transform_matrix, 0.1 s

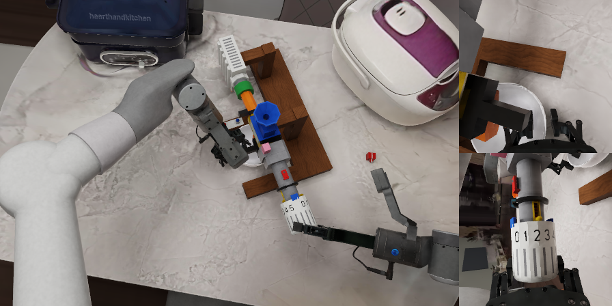R 290 -108 182, 9 94 -33, 19 -34 -92, 57. L 459 55 51, -24 -48 -84, -71 68 -19, 24. Camera 178 29 949, 30 5 -95, 16 -99 0
right matrix: 0.977 0.193 0.093 0.290 -0.021 -0.345 0.939 -0.108 0.213 -0.919 -0.332 0.182; gripper: 0.057
left matrix: -0.664 -0.710 -0.236 0.459 -0.554 0.678 -0.482 0.055 0.503 -0.189 -0.843 0.051; gripper: 0.024

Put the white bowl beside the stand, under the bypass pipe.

right matrix: 0.977 0.193 0.094 0.295 -0.021 -0.347 0.938 -0.106 0.214 -0.918 -0.335 0.182; gripper: 0.017
left matrix: -0.664 -0.710 -0.236 0.459 -0.554 0.678 -0.483 0.055 0.502 -0.190 -0.844 0.051; gripper: 0.026
